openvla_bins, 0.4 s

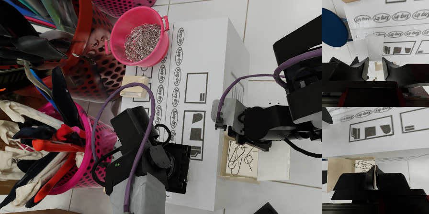R 183 71 735, -53 16 84, 19 -93 30, 2. L 48 136 682, 13 21 97, 15 -97 19, 42. Camera 697, -46 -21 -86

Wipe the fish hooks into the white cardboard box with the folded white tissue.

140 125 118 128 128 128 1 129 130 130 128 133 127 0
